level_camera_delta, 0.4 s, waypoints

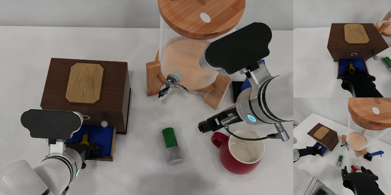R 139 576 240, -14 95 27, 88 0 47, 62. L -143 722 231, 4 87 50, 100 0 -7, 32. Camera 768, 0 90 44, 100 0 0

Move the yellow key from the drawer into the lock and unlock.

R499500500500500500500 L500501502500500500468
